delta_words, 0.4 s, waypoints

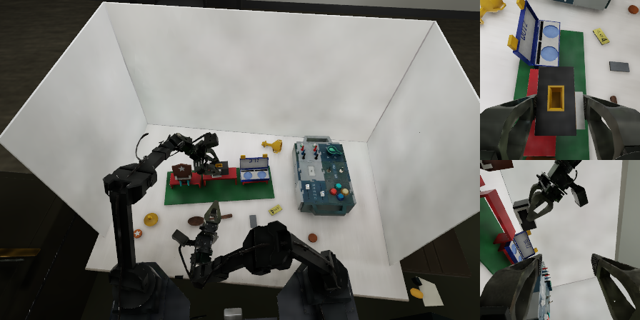R -81 837 389, 15 -9 98, 17 -98 -11, 64. L -86 908 599, 65 76 -3, 10 -12 -99, 51. Camera 1059, 0 82 57, 100 -1 0

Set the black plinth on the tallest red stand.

R open 1 L left 2 down 14 away 13 tipaway 5 cw 1 tipleft 1 close 42
